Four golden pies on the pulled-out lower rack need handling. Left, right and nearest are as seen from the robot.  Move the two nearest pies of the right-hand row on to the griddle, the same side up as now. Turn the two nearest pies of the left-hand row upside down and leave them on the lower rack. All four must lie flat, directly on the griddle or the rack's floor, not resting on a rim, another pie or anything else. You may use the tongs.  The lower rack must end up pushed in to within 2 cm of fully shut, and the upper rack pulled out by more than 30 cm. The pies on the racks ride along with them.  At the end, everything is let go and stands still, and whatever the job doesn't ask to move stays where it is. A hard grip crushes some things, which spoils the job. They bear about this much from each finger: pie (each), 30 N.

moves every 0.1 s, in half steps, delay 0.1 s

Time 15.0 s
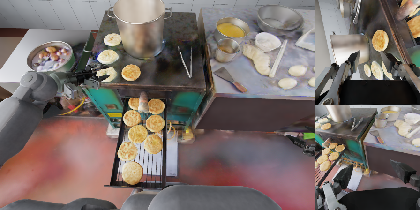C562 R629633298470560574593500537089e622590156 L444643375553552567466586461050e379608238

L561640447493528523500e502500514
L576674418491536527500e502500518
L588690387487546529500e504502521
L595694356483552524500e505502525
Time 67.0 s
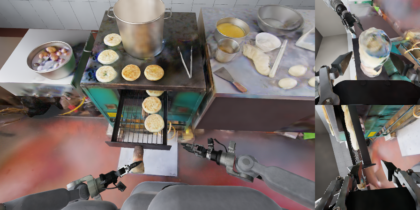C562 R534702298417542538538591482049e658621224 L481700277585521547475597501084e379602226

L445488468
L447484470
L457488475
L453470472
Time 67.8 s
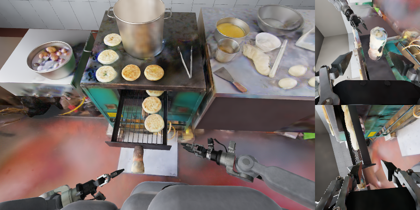C562 R534702298417542538538591482049e658621224 L464690268585523547474596501084e384584227

hold
hold
hold
hold
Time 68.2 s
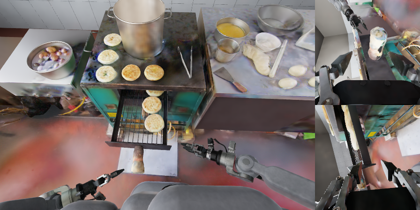C562 R534702298417542538538591482049e658621224 L464690268585523547474597501084e384584227

hold
hold
hold
hold
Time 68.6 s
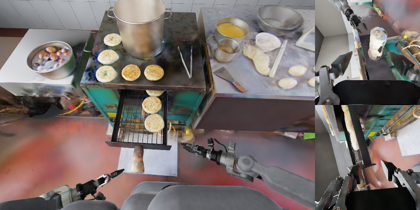C562 R534702298417542538538591482049e658621224 L464690268585523547474597501084e384584227

hold
hold
hold
hold
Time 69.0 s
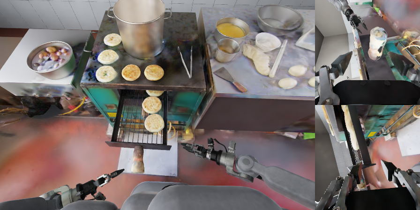C562 R534702298417542538538591482049e658621224 L464690268585523547474597501084e384584227

done
